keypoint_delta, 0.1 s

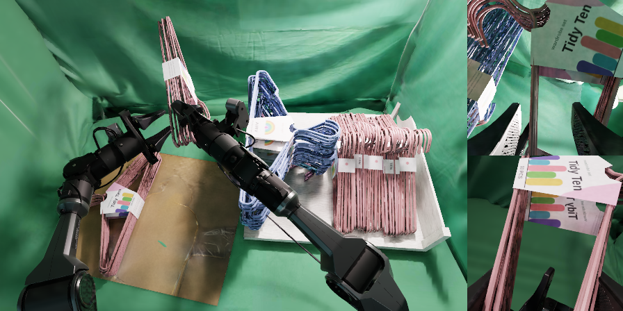R -153 519 451, -67 5 74, 17 98 9, 67. L -212 554 462, 71 7 71, -24 -91 33, 40. Camera 910, -7 84 54, 100 8 0

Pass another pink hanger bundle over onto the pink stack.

R500500500507540504493460496 L522500511503505497501497499
